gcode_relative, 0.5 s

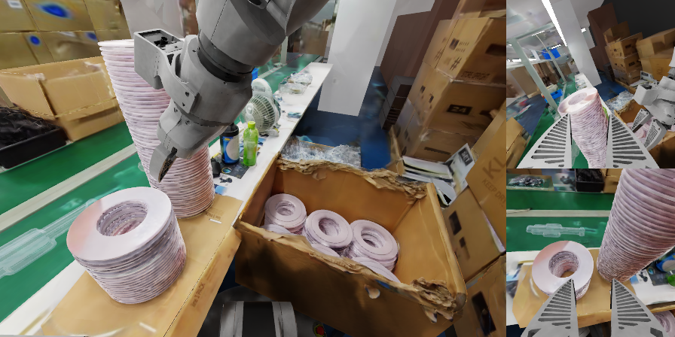R 202 174 321, 36 49 -79, 86 -50 9, 65. L 143 331 574, 85 -46 -26, -52 -76 -39, 65. Base. Camera -113 26 543, 81 -1 -59, 0 -100 2

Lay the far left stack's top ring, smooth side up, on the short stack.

M2
